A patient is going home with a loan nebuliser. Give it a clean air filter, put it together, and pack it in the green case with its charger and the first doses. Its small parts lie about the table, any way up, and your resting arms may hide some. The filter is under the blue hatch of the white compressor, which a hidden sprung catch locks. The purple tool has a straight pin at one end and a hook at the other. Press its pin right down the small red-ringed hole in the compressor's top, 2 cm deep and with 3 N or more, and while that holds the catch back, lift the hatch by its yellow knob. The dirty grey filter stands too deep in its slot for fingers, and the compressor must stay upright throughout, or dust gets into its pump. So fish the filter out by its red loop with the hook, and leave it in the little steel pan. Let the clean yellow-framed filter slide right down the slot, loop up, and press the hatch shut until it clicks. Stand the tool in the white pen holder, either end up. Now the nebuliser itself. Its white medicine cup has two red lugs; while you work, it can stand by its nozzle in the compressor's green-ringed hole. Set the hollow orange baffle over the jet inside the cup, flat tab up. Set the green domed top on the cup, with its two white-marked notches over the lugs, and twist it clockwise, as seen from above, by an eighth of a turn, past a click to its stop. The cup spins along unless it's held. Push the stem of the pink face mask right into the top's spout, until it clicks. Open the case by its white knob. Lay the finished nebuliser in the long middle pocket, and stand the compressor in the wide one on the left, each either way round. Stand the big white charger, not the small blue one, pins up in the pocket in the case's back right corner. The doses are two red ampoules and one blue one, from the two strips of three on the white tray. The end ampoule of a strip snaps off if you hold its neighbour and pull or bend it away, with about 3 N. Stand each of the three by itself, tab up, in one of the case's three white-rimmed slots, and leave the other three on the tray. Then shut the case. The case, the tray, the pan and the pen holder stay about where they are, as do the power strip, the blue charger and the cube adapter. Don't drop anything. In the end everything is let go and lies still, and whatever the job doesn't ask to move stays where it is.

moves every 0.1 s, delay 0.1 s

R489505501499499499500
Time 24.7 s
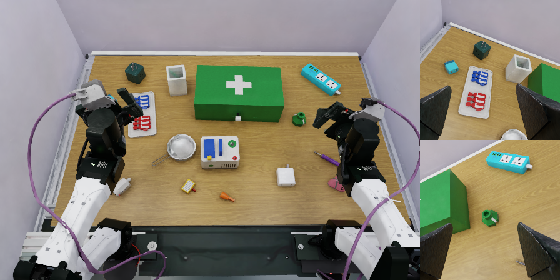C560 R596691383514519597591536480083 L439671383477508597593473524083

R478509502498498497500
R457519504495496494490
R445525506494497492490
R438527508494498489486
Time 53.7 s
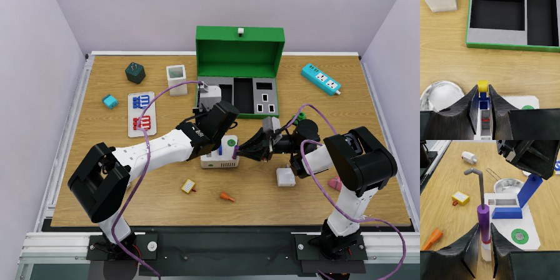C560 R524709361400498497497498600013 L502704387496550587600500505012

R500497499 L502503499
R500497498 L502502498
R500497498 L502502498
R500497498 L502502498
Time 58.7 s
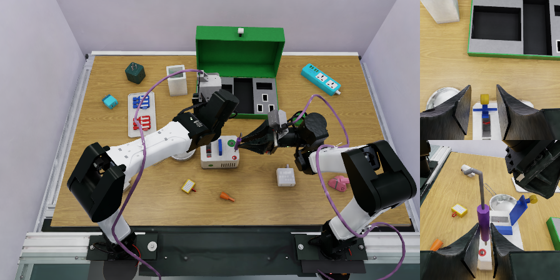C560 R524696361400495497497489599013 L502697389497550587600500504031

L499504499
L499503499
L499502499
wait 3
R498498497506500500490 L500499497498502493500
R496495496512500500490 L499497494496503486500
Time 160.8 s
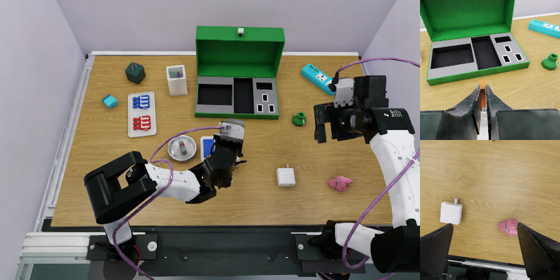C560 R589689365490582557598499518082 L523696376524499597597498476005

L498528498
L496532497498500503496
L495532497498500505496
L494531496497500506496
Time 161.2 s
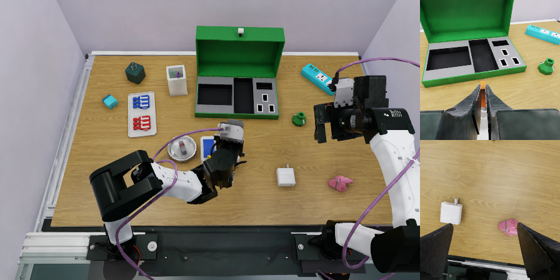C560 R589689365490582557598499518082 L524696376523495597597493477005

L495531496496500508496
L495531496496500509496
L495531496496500509496
L495531496496500509496
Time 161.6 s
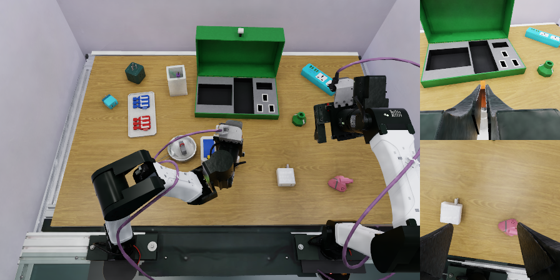C560 R589689365490582557598499518082 L523696376523494597597492477005

L495530496495501509496
L496530497495501510496
L497528497495501510496
L499520498496501508496
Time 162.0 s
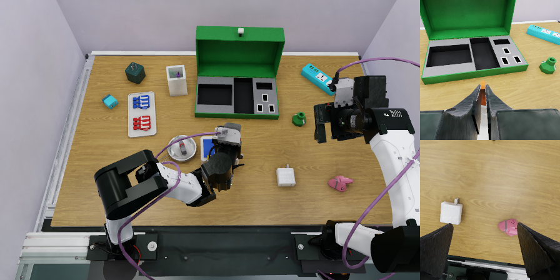C560 R589689365490582557598499518082 L522704375523499597597497477005

L501496501
L500497501
L500497501
L500497501
L500497501
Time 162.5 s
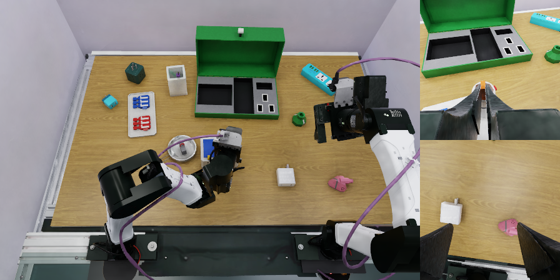C560 R589689365490582557598499518082 L522705375524500597597498476005

L501497501
L501497500
L501497500
L501497500
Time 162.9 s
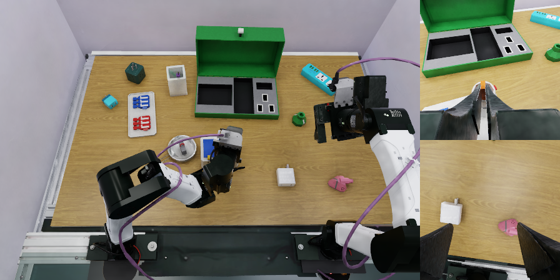C560 R589689365490582557598499518082 L522705375524500597597499476005

L501497501
L501497501501500499514
L501497501501499499510
L501497500501500499508
hold
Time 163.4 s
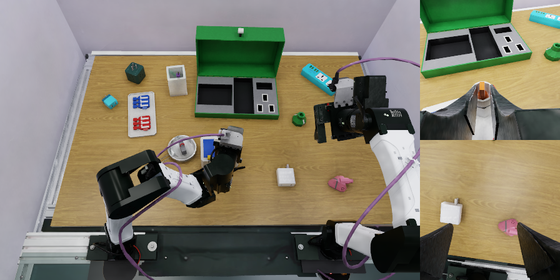C560 R589689365490582557598499518082 L523705375525500597597499475015

L499498501
L499498501
R499506508498497499500 L497494491
R498512515496495497500 L495490480
R497524532491490494500 L482483475
R496532546488485492500 L470477473500499500500
R495537558486480491500 L450468483500497500500
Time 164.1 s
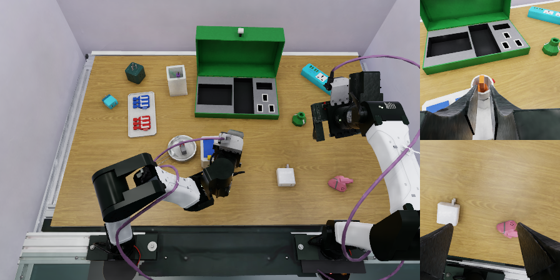C560 R589695372490587548597499523082 L519705369526504596596504473015

R493541561486477490500 L437458494501496499500
R493541561486475491500 L428458498499495503540
R493541557485474491500 L424465500496495509540
R494537547485475492500 L420477497487496519540
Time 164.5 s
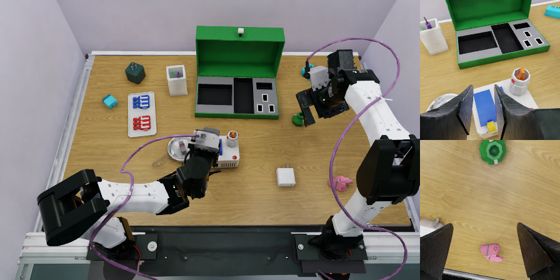C560 R589708394489594533590496542082 L498691368519505598598506481053

R494535536484477493500 L415490494479497527530
R495526519485481495500 L412498493471497529525
R495519508487485496500 L413498491466498526512
R496511495489490497500 L417503488461500518500
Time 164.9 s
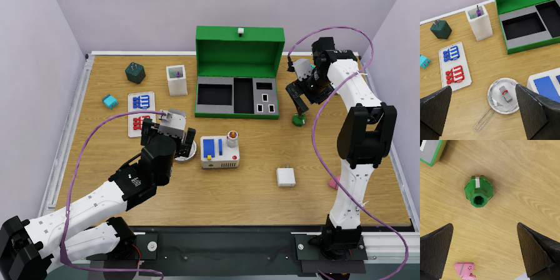C560 R588718409489597522581496558082 L464686369502534594595528488082

R496506489491493498500 L421506485458501510500
R496504487493495499500 L430505484460503497500
R496505488494496499500 L441502486464504487500
R496505489494497499500 L466502489472505481500
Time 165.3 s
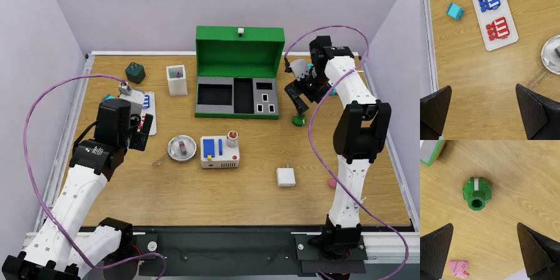C560 R588718408489597519579497561082 L437688366490567573596526489082

R496505490494497499500 L489499494480506478500
R496505491495498499500 L519499499490508481500
R497504494497498500500 L532497504496506484500
R499502497 L534494508502504489500
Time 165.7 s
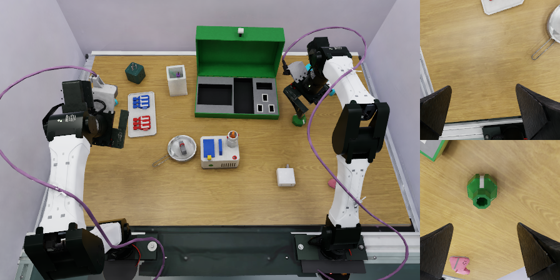C560 R587719406489598515578499563082 L433692361503585553599506485082

L532491512505501492500
L522487515508499495500
L512486517509498496500
L504486517509497498500
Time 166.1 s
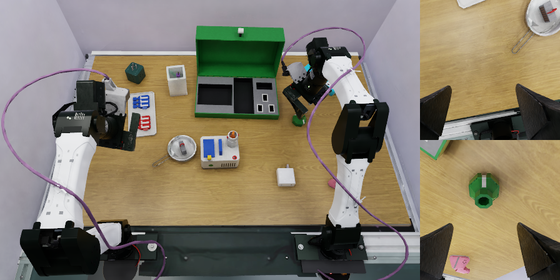C560 R587719406489598515577499563082 L441693360509586550598500482082

L502486517510498498500
L501486517510498499500
L501486517510498499500
L501486517510499499500
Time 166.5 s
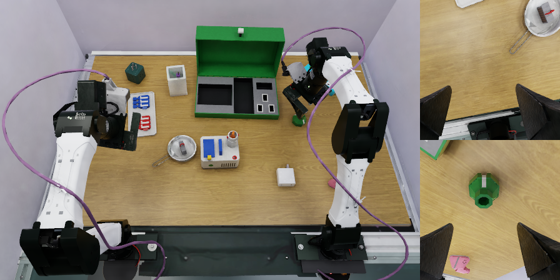C560 R587719406489598515577499563082 L441693360509586550599499484082

L501487516509499500500
L501488514508500500500
L501490510506500500500
L500494506504500500500
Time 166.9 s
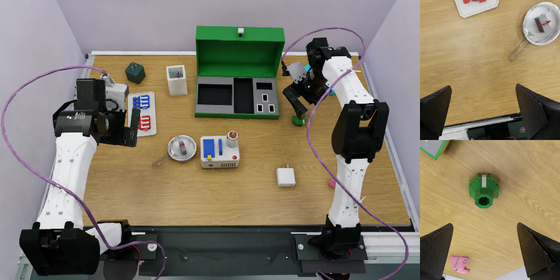C560 R587719406489598514577499563082 L441691364509583555599499484082

L500497502
hold
hold
hold
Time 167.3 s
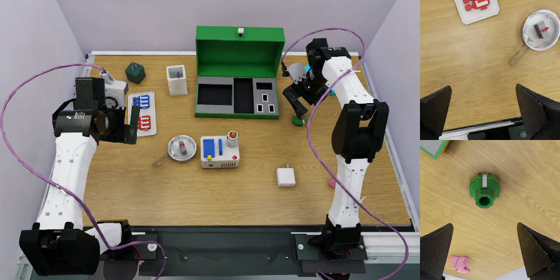C560 R587719405489598514577499563082 L441690365509582557599500485082

L500501498
L500501498
L500502499
L500502499
L500502499
L500502499
R498510502500501500500 L500502499
R497520504500502500500 L500502499
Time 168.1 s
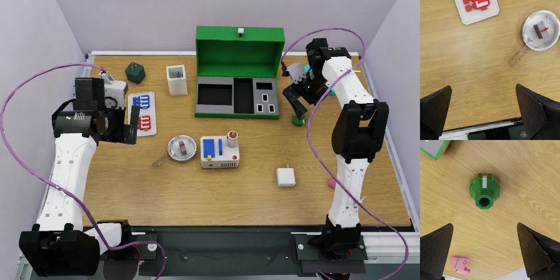C560 R587719406489598515577499563082 L441689365509581557599500485082

R496532506500503500500 L500502499
R495539509500504500500 L500502499
R494538510500504500500 L500502499
R494535510500503500500 L500502499
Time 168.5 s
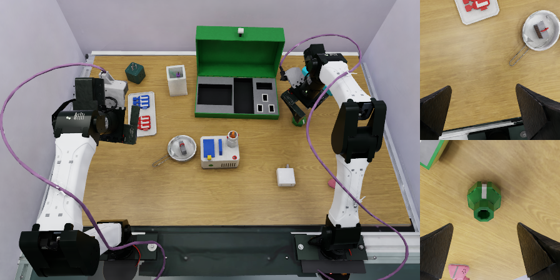C560 R587728406489598514578500563082 L441689365509581557599500485082

R495526508501503500500
R497519507
R498512505 L500502499
R498509503
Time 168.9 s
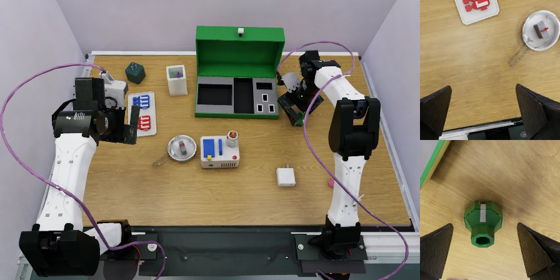C560 R586733408489598516578499562082 L441689365509581557599500485082

R498508501499502499473
R499508500498502499473 L500502499
R499508499498502499480
R499507499498502499500
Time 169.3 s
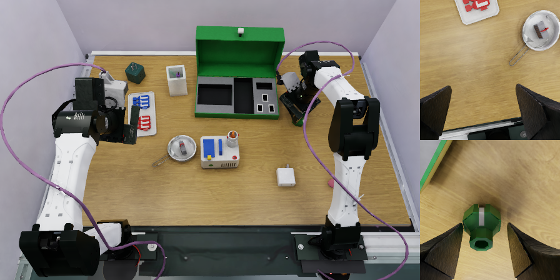C560 R585734409489598516578499562055 L441689365509581557599500485082

R500505500
hold
hold
R502498502501501499460
